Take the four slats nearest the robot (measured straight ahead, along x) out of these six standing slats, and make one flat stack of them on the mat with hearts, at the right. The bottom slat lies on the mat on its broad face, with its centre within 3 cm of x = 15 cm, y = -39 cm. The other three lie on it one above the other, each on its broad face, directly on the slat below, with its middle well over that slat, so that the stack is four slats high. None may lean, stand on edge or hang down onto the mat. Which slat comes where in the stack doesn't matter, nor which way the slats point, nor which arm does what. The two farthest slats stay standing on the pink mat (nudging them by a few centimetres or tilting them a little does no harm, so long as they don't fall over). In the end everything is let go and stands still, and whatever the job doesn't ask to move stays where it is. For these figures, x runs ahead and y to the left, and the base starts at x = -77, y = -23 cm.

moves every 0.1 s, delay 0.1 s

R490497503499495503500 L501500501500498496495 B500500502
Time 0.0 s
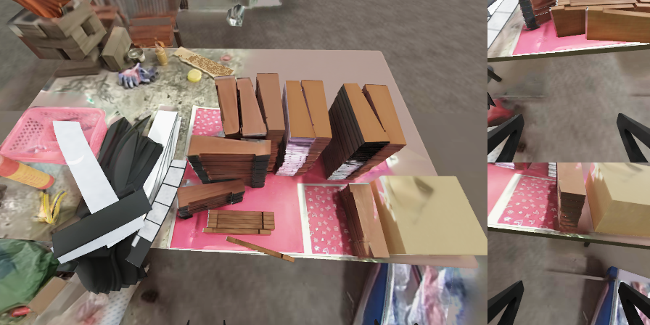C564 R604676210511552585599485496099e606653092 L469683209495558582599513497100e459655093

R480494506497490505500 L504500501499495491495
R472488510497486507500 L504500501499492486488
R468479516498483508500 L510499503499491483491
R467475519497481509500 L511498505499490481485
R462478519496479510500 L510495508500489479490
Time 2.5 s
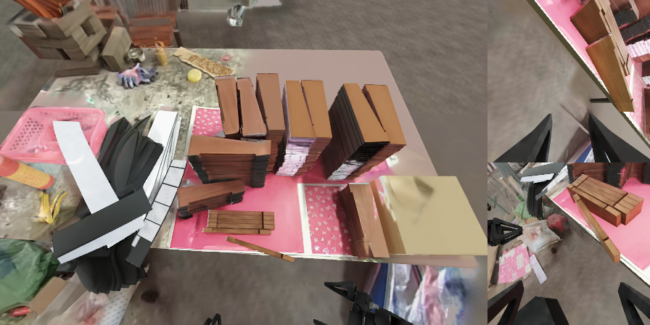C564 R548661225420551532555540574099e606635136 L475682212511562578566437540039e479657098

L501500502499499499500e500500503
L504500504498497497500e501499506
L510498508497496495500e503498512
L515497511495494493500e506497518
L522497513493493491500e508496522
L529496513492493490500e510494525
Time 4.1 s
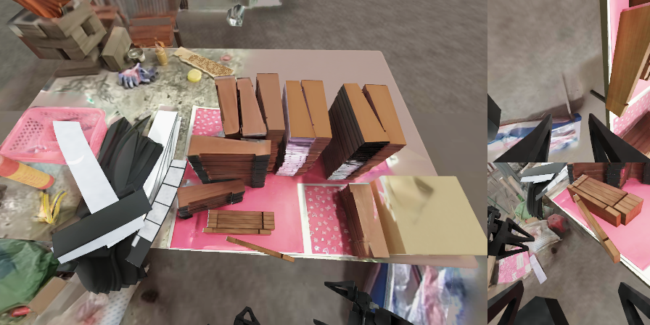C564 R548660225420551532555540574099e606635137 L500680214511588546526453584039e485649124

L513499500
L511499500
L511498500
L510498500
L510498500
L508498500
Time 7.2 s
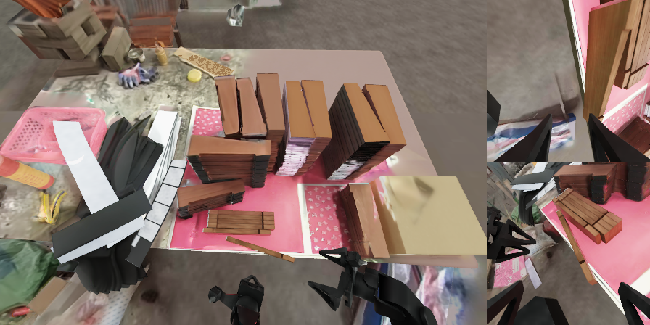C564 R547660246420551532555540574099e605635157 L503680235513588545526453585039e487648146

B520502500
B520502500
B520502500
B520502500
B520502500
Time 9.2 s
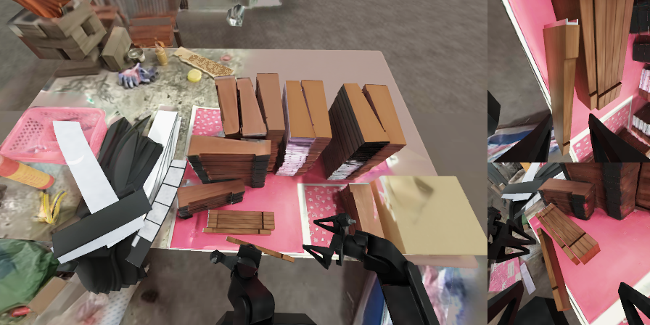C564 R547660268420551532555540574099e605635179 L502679257513588545526453585039e486648168

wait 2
L499512505496500501500
L499523511491499502500
L500527510490499502500
L504524505491500501500
L504524498494500500500
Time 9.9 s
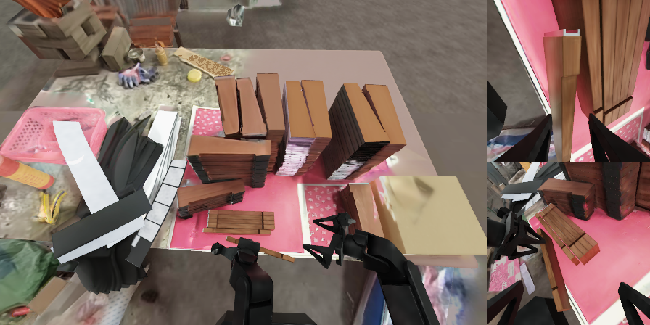C564 R547660268420551532555540574099e605635180 L501686261509592537527462589039e487645174

L503521497497500499500
L502515497e495501499
L502511497e493501499
L491504489
L485500480501500502500
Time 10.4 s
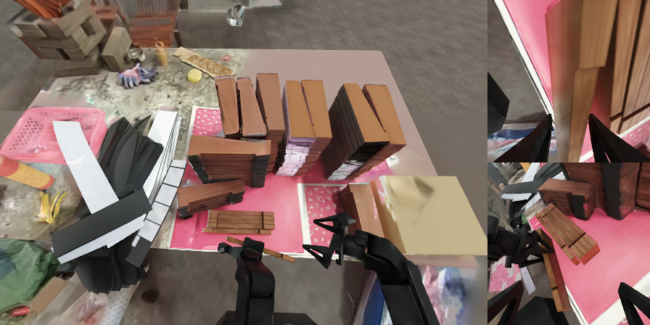C564 R547660268420551532555540574099e605635180 L505693260513594533526465590039e488644175

L484499485503499502461
L487504488501499502461
L489503495500499502476
L490503497500499502485
L489491492501499501485
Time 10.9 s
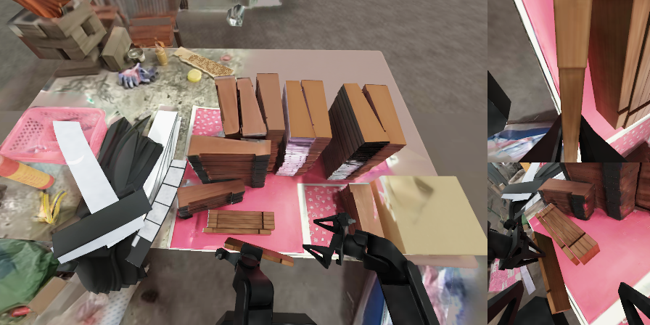C564 R547660268420551532555540574099e605635180 L504692256512593535526463589016e486647171

L488480487502499501485e482506490
L490463491512504501490e476510481
L495451495520508499490
L507448505522513500490
L520449515521517501490
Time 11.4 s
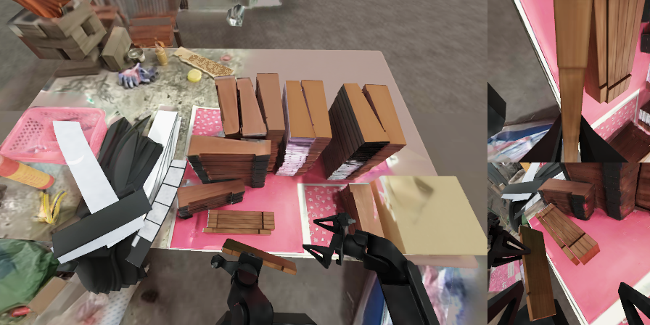C564 R547660268420551532555540574099e605635180 L504679252518587546531451581016e480650166

L529461528526520501490
L535469538532521498490
L533490531528519498490
L532509525523518498490e485499501
R493510499 L525522517517515499490e482497505
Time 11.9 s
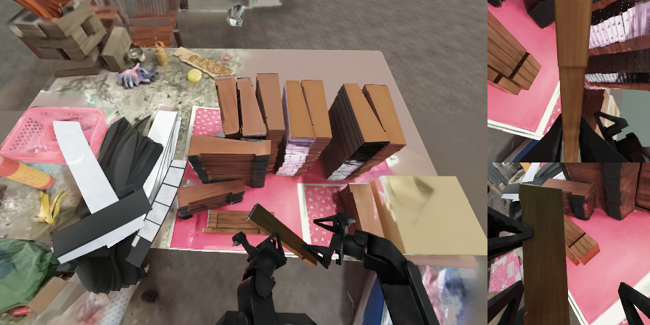C564 R546660268420551532555540574099e604635180 L524659269544551574549418528016e477650165

R485520499 L514527513514513503490
R481529496 L502518509506506502490
R480529495 L495508505
R487522497499499499491 L495495504
R491516498499499499491 L495493504
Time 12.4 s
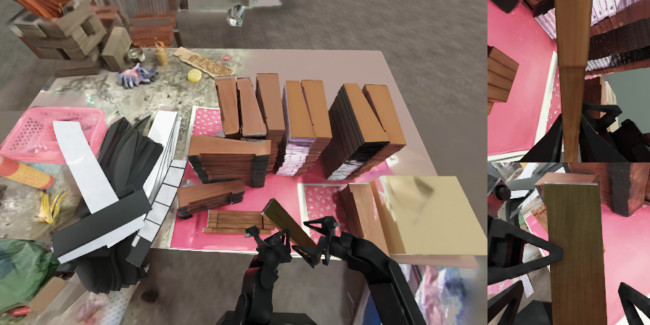C564 R540670268420550533555539574097e601636181 L531669271555541573551415510016e473649166

R496507499499499500495 L495493504e490497505
R497503499 L495493504e490497505
L494495504502500502490
L498496502
L500497501
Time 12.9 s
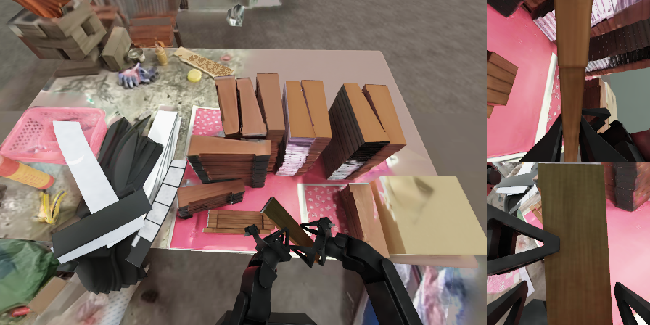C564 R539673267420550532555540574090e600635182 L531668272555541573552415509016e471648168

L500497501
L499498500
L499499500
hold
hold
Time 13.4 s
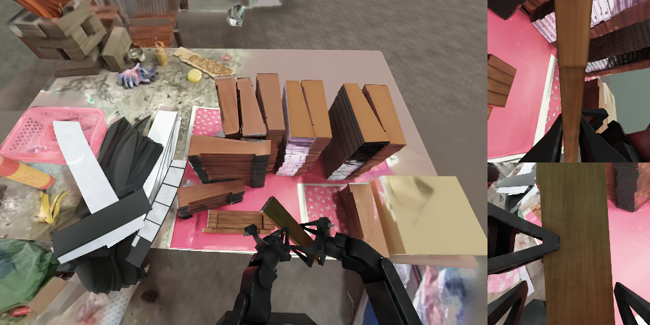C564 R538673267420550532554540574090e600635182 L531667273554540574552415508016e471648168

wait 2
R498498506500500500491
R495497512500500500491
R496497510500500499495
R498499503
R501505498
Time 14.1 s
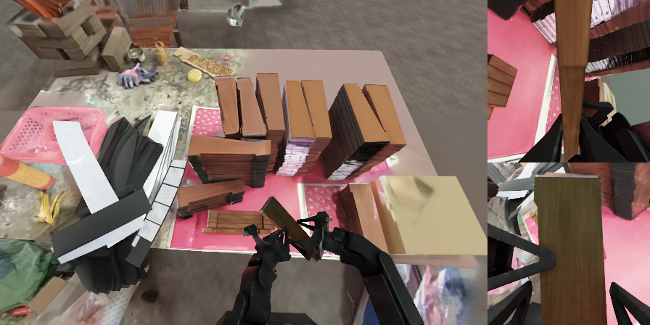C564 R537671271419550532554540574081e599632186 L530667273554540574552415508016e471648168

R502505497
R502505497499500499464
R501504498500501500464
R501504498500500500477
R502502499500500499479
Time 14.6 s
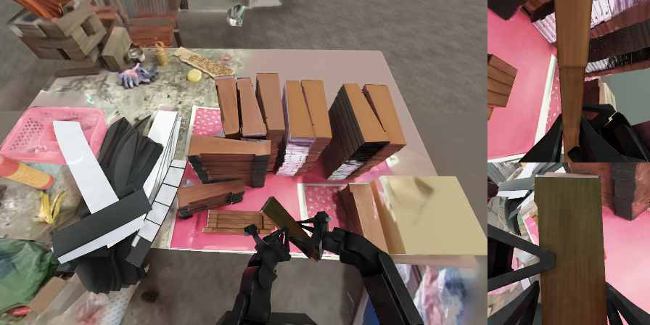C564 R537671271419550532554539574066e599632186 L530667273554540574552415508016e471648168

R502502499499500499480 L499500499500500500523
R501501499500500500480 L499500498500500500523
R507502506500502500490 L488495488500498499519e487504489
R514502511500503499490 L477495478499497498500e481508477
R525506514497509494490 L464497473500491496500
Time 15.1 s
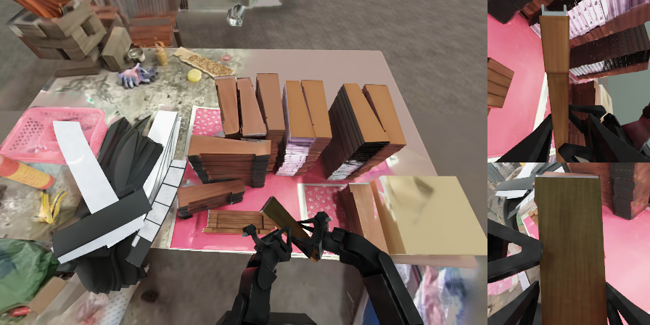C564 R537672271420550533555539574066e599632186 L528663272554539575551414508037e469649166

R534505520497515490490 L460503472498484492500
R538501518500518489490 L454509475497481490500
R541505514499521487490 L451511480497479489500
R541513508498523486490 L450516485497478488500
R540513508499524485490 L453520488497478486500
